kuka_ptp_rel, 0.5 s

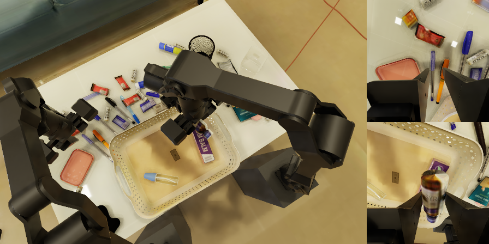R joints 32 114 99 -85 -3 17, 281 -45 102, -18 -5 -98, 24 -97 0, 31. L joints 6 128 113 -75 0 -16, 432 275 67, 0 1 -100, 38 -92 -1, 22. Camera 178 60 651, 22 -13 -97, -50 -86 0

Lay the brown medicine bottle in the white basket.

R: PTP_REL {A1 7.82, A2 5.31, A3 -2.93, A4 8.61, A5 -3.83, A6 18.52}
R: GRIP(20.1)
L: GRIP(23.7)
